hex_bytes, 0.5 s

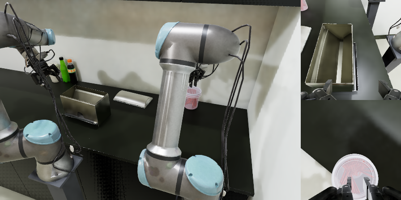R 253 586 1069, 0 100 -1, -93 0 -36, 25. L -524 528 963, 52 82 -24, -42 0 -91, 87. Camera 744, 0 54 84, 100 1 0

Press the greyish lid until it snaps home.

8B18975EE800800800001800800800800800800005
